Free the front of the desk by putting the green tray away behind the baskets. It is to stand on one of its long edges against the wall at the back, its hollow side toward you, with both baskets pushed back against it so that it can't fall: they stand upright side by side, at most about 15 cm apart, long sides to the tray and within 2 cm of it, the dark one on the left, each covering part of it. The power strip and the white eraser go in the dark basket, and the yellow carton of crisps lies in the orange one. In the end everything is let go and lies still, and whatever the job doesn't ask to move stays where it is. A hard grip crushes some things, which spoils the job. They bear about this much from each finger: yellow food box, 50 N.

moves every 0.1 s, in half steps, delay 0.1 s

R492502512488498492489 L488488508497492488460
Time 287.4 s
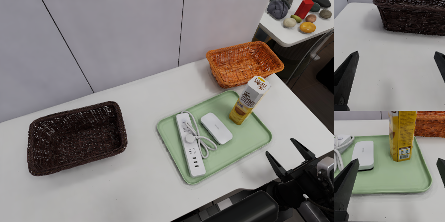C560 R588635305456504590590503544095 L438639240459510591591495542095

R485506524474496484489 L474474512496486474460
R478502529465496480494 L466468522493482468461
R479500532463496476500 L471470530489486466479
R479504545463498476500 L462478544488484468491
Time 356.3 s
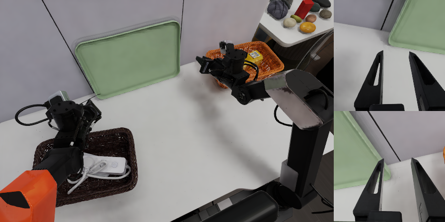C560 R536633395453528584583545532032 L434634338478545586584464540031

R526488488486512507500 L515478452497490488500
R537496486480520511500 L513484438495486482500
R534492489483516508500 L515494443494490484500
R536488488485514509500 L513480442498488486500
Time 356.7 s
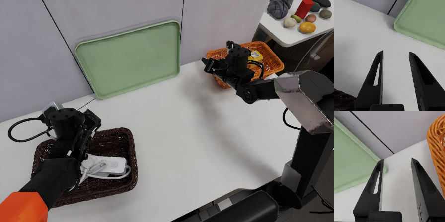C560 R542633392460536584583552518032 L437632328476550583577457548031

R543492487482518510500 L514484432495484482500
R545490488485518509500 L515486434494488484500
R543488487485516509500 L515482434496488485500
R549490485482518510500 L516486428495486482500
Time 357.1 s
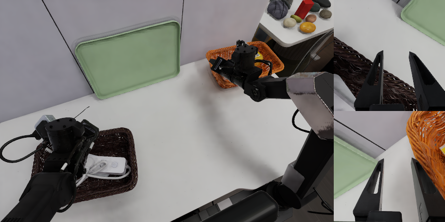C560 R550634390467544583581559501032 L438630316473557578565451558031

R549490485482516510500 L514486432494488484500
R551486484482516510500 L514484432496488485500
R556488484482518510500 L514486427495484482500
R551488486484516510500 L514488432494486484500
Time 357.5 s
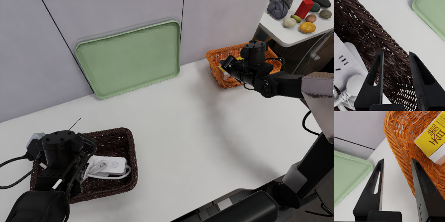C560 R560634387474554580576562482032 L441630302473565571552447568031

R551490484482518510500 L514486432496488485500
R557492482480520511500 L514486427495486482500
R546490486484516510500 L512486440496488485500
R551492486482518511500 L512488440495486482500
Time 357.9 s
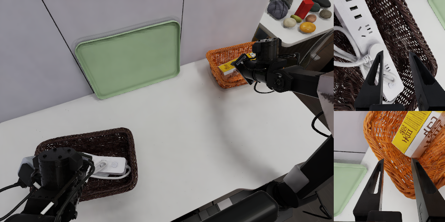C560 R570634384480563575569564465032 L443629288474572564539447575031

R557496482476522513500 L514490432495482478500
R541494488485516509500 L509492451496488485500
R535496490485514509500 L509494460496488485500
R541502483477520511500 L511500452495482478500
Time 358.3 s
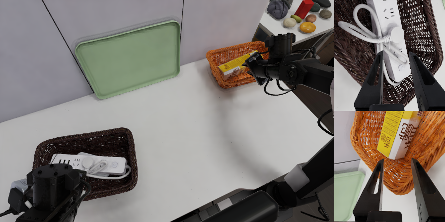C560 R578634381483571568559563449032 L444628278475577559522446581031

R537500491483516508500 L510502465496490485500
R529504494483514508500 L507500470496490485500
R531512490477520511500 L510504469494484480500
R526508496483516508500 L506504477494490484500
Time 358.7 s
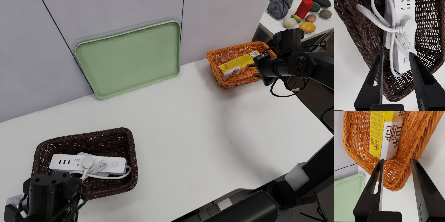C560 R585634378486579560547558434032 L446630271480583552507448585031

R520508496483514508500 L504504482496490485500
R519510493481516509500 L502508481495486482500
R522512495481516507500 L503508479494486484500
R512510499489508504500 L501504489497492492500
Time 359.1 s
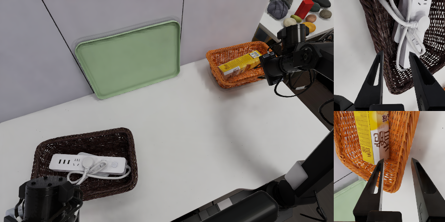C560 R589635377488584552537553423032 L447632267485587547495451587031

R510508498489506504500 L502502492497494492500
R511508496489508506500 L503504488496492489500
R514506498486512507500 L502506486497490488500
R515508496486512507500 L501506487497490488500
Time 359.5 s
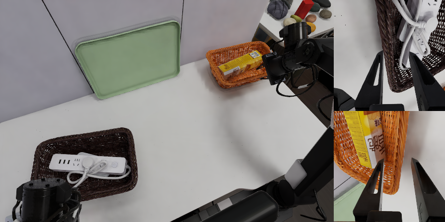C560 R591636376488588547531548418032 L448632265488589545488454588031

R514508498489510506500 L500504487496490489500
R507508499492506503500 L500502491496494494500
R502504501
hold
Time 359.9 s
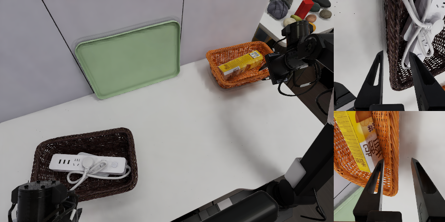C560 R593637376488590543526544414032 L448633264490590543483456588031

hold
hold
hold
R498520508500500500510 L498518510500500500510
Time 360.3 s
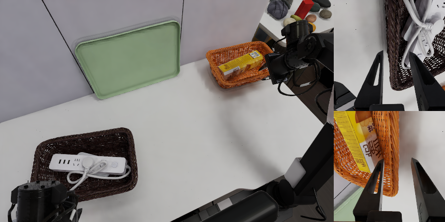C560 R593637376488590543526544414032 L448633263491590543482456588031

R496536518500498500510 L497536516500500500510
R496534514497498501506 L498534510500500500506
R497532512 L498532508
R496528514 L498528510
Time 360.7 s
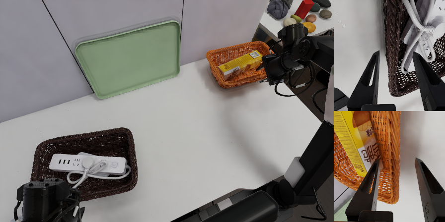C560 R592642379488590542526544414042 L447638266491589544482455587041

R496528514 L498528510
R496522509 L497520505
R497516507 L499518506
R496514509 L499516506
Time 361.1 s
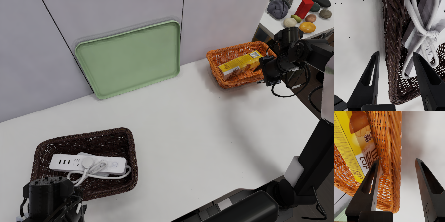C560 R592646381488590542526544414042 L447641268491589544482455587041

R496516509 L499518506
R495518506 L499518506
R495518506 L499518506
R496512505 L498514504
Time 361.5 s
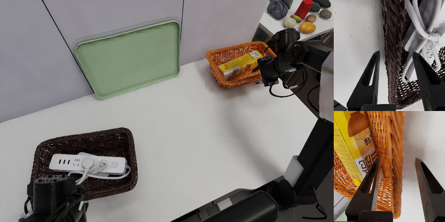C560 R592649382487590542526544414042 L447644269491589544482455587041

R497506503 L499510502
R497502501 L500506500
hold
hold
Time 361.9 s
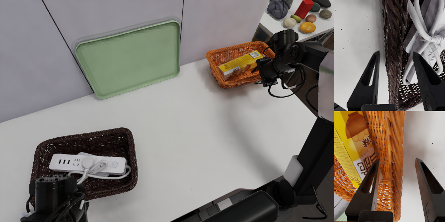C560 R591649383487590542526544414042 L447645269491589544482455588041

hold
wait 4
R500500500500498500460 L500500500500500500460
R500500500500498500460 L500500500500500500460
R500500500501500498473 L500500500500500500473
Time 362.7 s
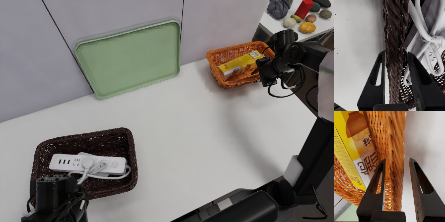C560 R591649383487589543526545414016 L447645269491590543482456588017

R501502498500500500485 L499498502500500500484
R501502498500500500485 L499498502500500500484
R501502498500500500485 L500500500500500500484
R480500486500494500490 L503498521500498500490
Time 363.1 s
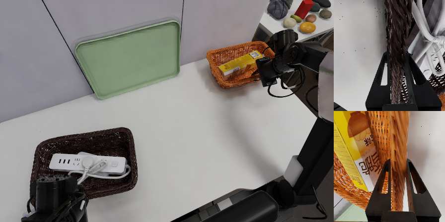C560 R591649383487589543526545415016 L447645269491590543482456588017

R462496474500488500490 L505496542500494500490
R445494466498486499490 L509496557500494500490
R440494463500486500490 L509496561500494500490
R438494463500490500490 L511494562502494501490
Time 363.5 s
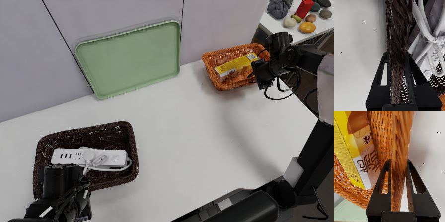C560 R583649378485590542532544416016 L448645276490590541478457588017

R439494461500492500490 L508494563502494501490
R435494464502494501490 L510494564502496501490
R434494465 L510494564504494502490
R433494465 L510494564504494502490
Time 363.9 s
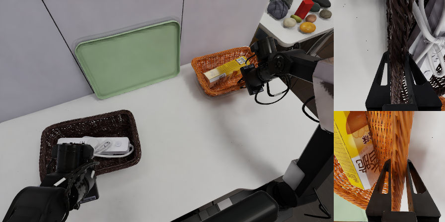C560 R572649371485590541533544417016 L449645287488591540474458587017

R432494466 L511494562502494501490
R431494468 L510494564502494501490
R431494468 L509494566504494502490
R428494469 L509496566504494502490
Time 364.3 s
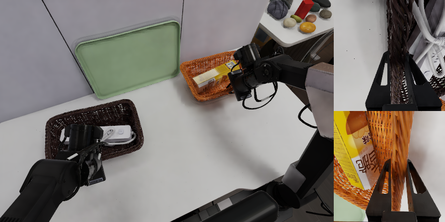C560 R560649365485590541534544417016 L451645298486591539470459586017

R430494470 L510494564504494500490
R430496470 L510494564504494500490
R429494472 L510494564504494502490
R428494474 L510494564504494502490
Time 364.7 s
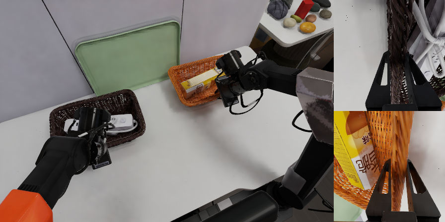C560 R548649358484590540534543416016 L452645308484591538467459585017

R434494476 L507494561504494502490
R453494487 L505496542504496500490
R460496495 L501496536
R462496500 L498494532
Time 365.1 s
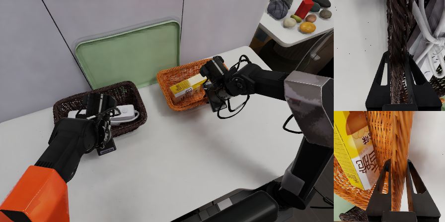C560 R539649355484590540535543417016 L453645316483591538465459584017

R461496500 L498494534
R469496501 L499496526
R478496510 L495496520
R484498515 L493494519
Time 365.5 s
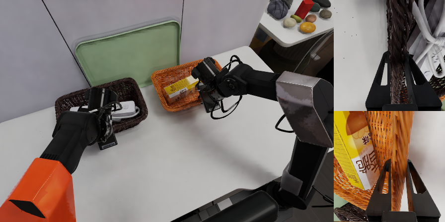C560 R534649354484590540535543417016 L453645320483591538465458584017

R487498518 L492494518
R488498521 L492494518
R486500520 L492494518
R488500521 L492496518
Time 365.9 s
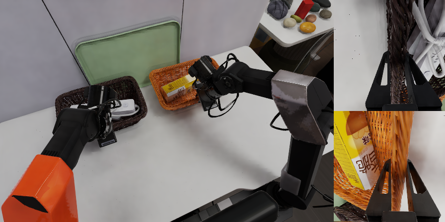C560 R532649356484590540535543417016 L452645322483591539465458584017

R492500518 L492496514
R496500514 L494494508
R498500510 L495494506
R498500508 L495494506
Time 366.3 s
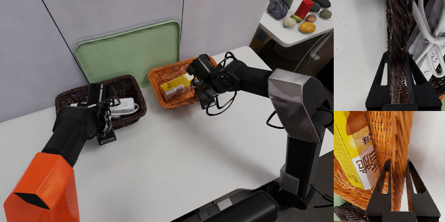C560 R531649358484590540535544417016 L452645323483591539465458584017

R498500508 L496494505
R498500508 L496496505
R498500508 L497496505
R499500506 L497496505
L498496504
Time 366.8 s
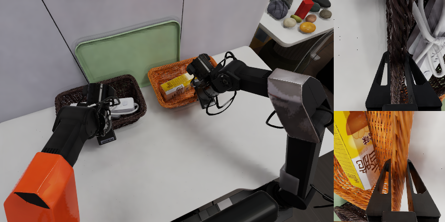C560 R531649358483590541535544417016 L452645323483590539465457583017

L499496502
hold
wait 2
R500500500500498500527 L500500500502498501526
R500500500500498500527 L500500500502498501526
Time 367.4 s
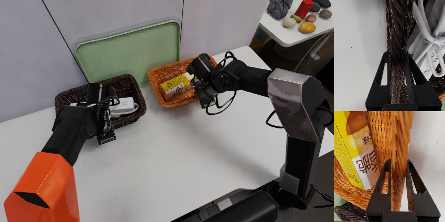C560 R531649359483589542535545418021 L451645324483590540464456583021

R502500496498500499521 L501502498497500501520
R499498493 L502504490
R499498493 L503504495
R500498496 L502504496
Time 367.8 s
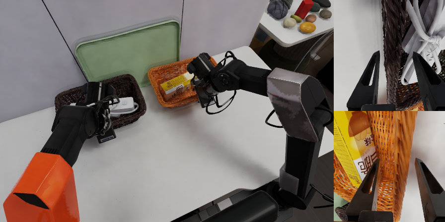C560 R531649359483590541535545418041 L451644325483589541464455582041

L502502496
R508464482 L509468480
R516430465 L514432465
R527412455 L514414449
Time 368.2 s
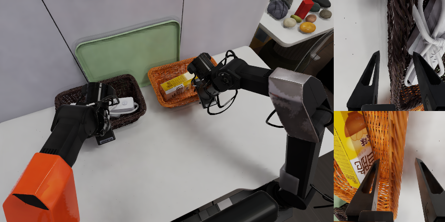C560 R533646356485591539536541416041 L452641320482591537464459584041

R540412450505498504500 L512414440507502499500
R553420447 L506422426
R558422445 L504426420
R559424443 L504426418
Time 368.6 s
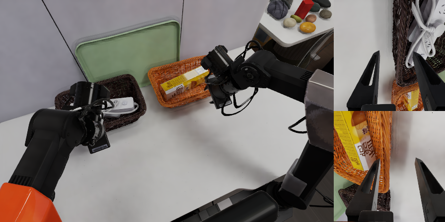C560 R541632346484590539536543417041 L453627308482590539464457583041

R559424443 L504426418
R537450467 L503452451
R514474489 L504476482
R503492499 L503494497
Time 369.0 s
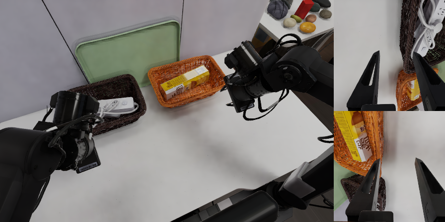C560 R549622339482590541535544418041 L453617297482590540464456582041

hold
hold
hold
hold
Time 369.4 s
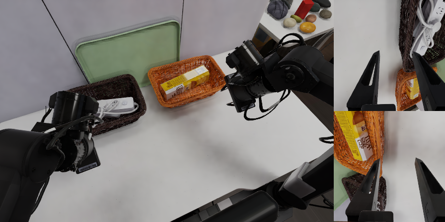C560 R549622339483590541535544418041 L453617297482590540464456582041

hold
hold
hold
hold
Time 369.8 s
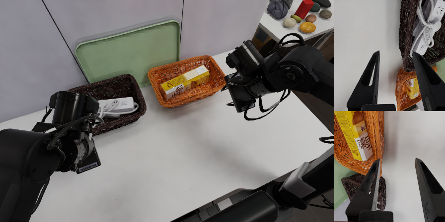C560 R549622339483590541535544418041 L453617297483590541464456582041

hold
hold
hold
hold
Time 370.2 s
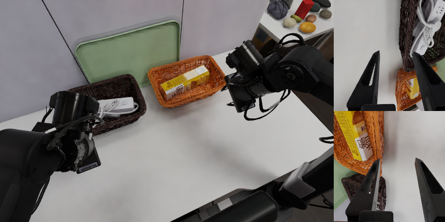C560 R549622339483590541535544418041 L453617297483590541464456582041

done
